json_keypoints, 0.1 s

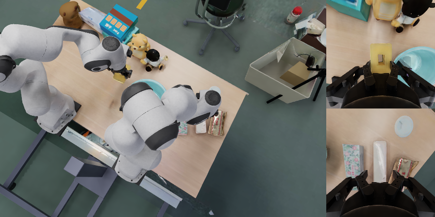R 331 -437 64, 0 -1 -100, 51 -86 1, 80. L 288 30 145, -2 2 -100, 17 -98 -2, 54. Camera -48 -416 1468, 21 12 -97, 51 -86 0
{"right": {"points": [331.5, -435.4, 184.3, 305.3, -393.5, 64.0, 356.8, -479.5, 64.7]}, "left": {"points": [291.1, 28.2, 265.3, 294.8, -6.2, 144.5, 281.9, 67.0, 146.1]}}

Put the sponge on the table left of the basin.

{"right": {"points": [331.5, -435.6, 184.2, 305.4, -393.8, 63.8, 356.9, -479.8, 64.6]}, "left": {"points": [293.0, 62.4, 243.5, 294.2, 45.5, 123.4, 290.8, 79.6, 123.5]}}
